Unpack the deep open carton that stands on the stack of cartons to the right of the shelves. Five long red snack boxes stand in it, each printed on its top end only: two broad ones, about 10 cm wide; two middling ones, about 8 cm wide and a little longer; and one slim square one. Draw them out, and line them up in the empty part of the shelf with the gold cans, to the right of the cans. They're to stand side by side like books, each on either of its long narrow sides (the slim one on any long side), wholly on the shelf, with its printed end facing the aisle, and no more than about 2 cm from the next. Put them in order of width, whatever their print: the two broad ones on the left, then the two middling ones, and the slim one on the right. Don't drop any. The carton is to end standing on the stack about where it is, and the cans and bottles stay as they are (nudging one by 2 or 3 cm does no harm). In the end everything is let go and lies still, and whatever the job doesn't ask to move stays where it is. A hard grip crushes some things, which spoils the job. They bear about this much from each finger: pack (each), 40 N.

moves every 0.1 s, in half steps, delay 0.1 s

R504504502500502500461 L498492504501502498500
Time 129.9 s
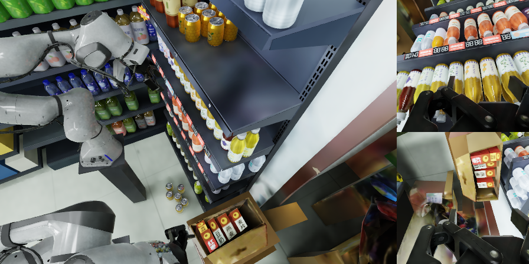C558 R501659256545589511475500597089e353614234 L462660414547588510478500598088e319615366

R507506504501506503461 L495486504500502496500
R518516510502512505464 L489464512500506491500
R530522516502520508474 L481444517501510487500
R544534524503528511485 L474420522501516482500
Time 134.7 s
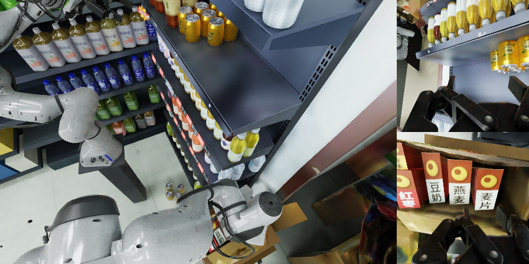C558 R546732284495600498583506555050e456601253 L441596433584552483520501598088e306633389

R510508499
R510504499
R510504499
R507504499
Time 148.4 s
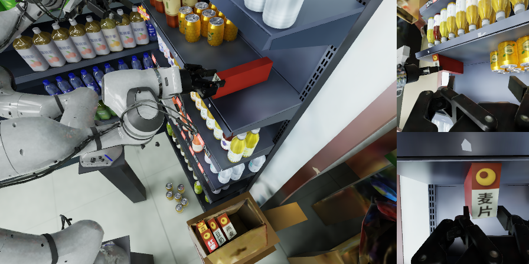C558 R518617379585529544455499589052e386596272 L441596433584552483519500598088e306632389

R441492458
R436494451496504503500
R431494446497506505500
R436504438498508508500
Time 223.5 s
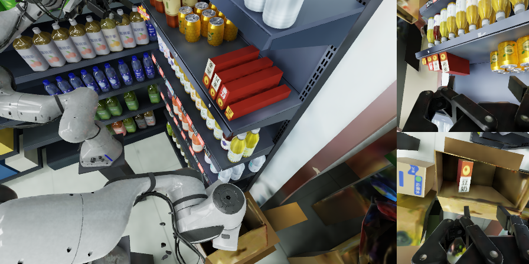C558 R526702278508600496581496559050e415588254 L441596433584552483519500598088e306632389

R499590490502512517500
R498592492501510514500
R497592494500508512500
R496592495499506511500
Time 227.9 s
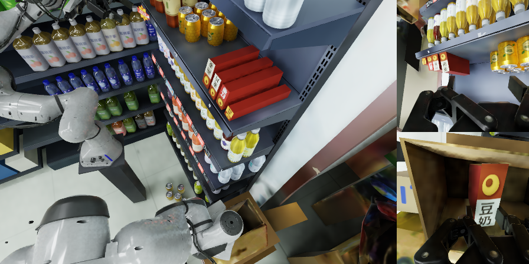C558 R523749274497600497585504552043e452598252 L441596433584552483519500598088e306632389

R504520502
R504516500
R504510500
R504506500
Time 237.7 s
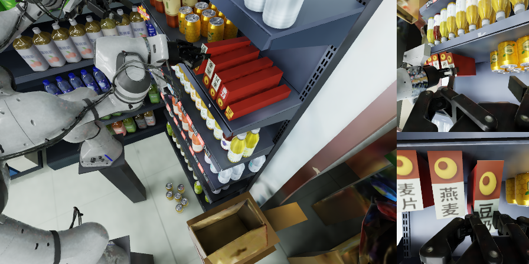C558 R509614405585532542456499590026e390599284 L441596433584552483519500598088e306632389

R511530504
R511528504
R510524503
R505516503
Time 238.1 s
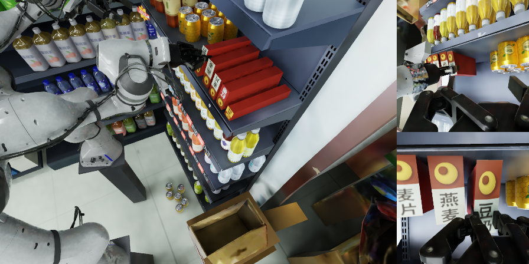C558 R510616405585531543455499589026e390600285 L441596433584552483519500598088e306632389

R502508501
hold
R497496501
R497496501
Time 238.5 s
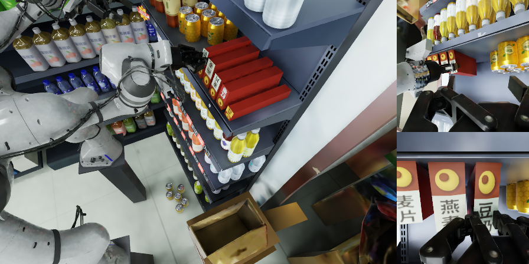C558 R511618405585531543455500589026e390600286 L441596433584552483519500598088e306632389

R497496501
R497496501
R497496501
R497496501
R497496501
R497496501
R497496501
R497494501501500498514
R498494499501500498514
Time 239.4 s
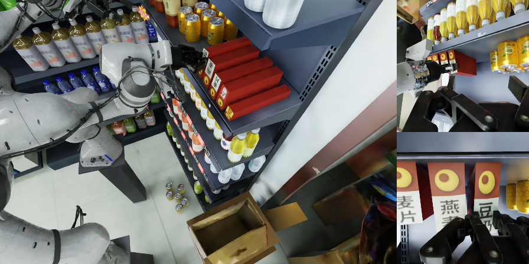C558 R511618405585531543455500589026e390600286 L441596433584552483519500598088e306632389

R494494494501500498514
R490492485501500498507
R485492478
R480498471
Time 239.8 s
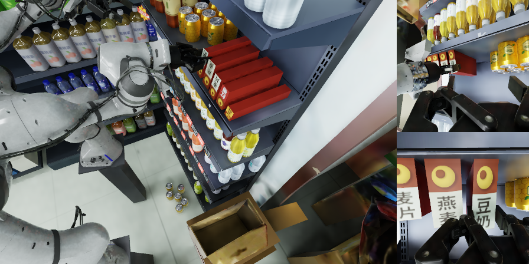C558 R510617406585530543455499589040e389600286 L441596433584552483519500598088e306632389

R477502467
R475506466
R467504464
R460504460
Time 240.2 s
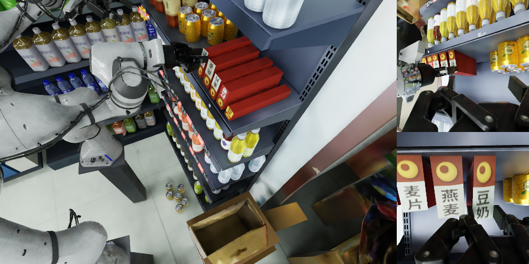C558 R506614403585529544454498589040e386600282 L441596433584552483519500598088e306632389

R451502460
R450502459493502501500
R460506464493504501500
R469510465493506501500
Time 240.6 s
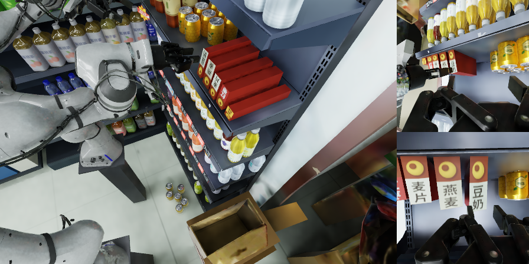C558 R499611400584529546453497588040e381599277 L441596433584552483519500598088e306632389

R477512467493506501500
R483514468493506501500
R487514470493506501500
R488514473492506502500
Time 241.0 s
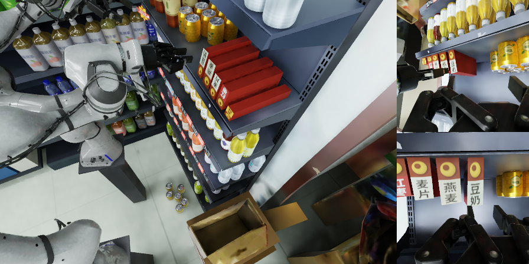C558 R493609397584528546453498588040e376600273 L441596433584552483519500598088e306632389

R493516476494504503500
R492516477494504503500
R492516477492504502500
R492516477492504502500
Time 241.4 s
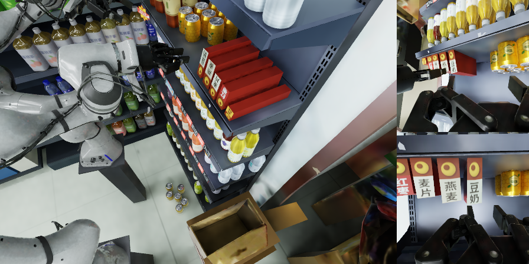C558 R491609396584528546453497588040e375600271 L441596433584552483519500598088e306632389

R495518479493506501500
R500520479493506501500
R503520481493506501500
R505520482494506503500
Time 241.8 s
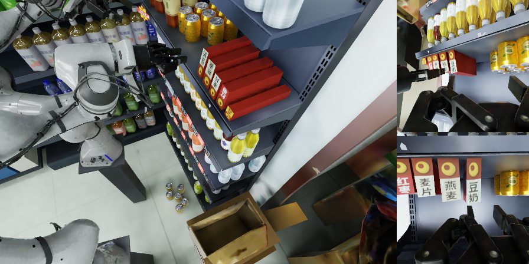C558 R489608395584528546453498588040e374601270 L441596433584552483519500598088e306632389

R507520483494504503500
R507520483494504503500
R505516487495504502500
R502512492
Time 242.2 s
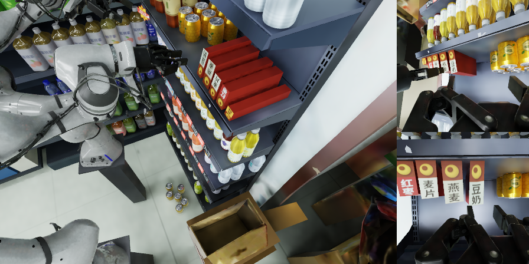C558 R489610394585529544454499589040e373601270 L441596433584552483519500598088e306632389

R501506498
hold
hold
hold
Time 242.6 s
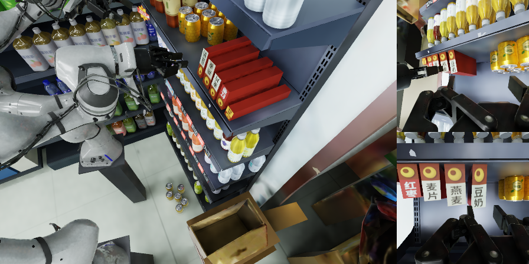C558 R490611393585530543455500589040e373601269 L441596433584552483519500598088e306632389

hold
hold
hold
hold
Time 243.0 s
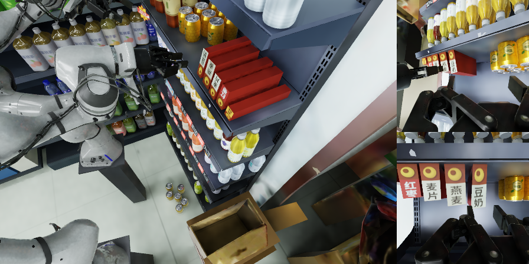C558 R490611393585530543455500589040e373601269 L441596433584552483519500598088e306632389

hold
hold
hold
hold
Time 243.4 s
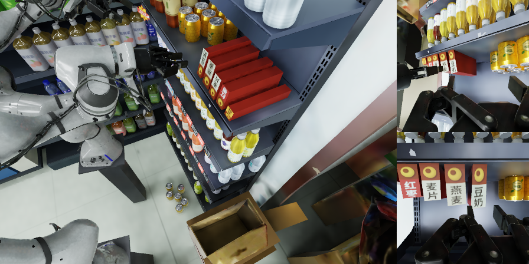C558 R490611393585530543455500589040e373601269 L441596433584552483519500598088e306632389

hold
hold
hold
hold
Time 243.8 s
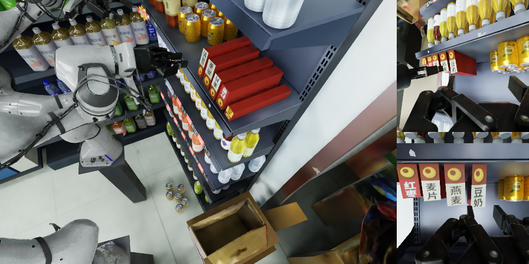C558 R490611393585530543455500589040e373601269 L441596433584552483519500598088e306632389

done
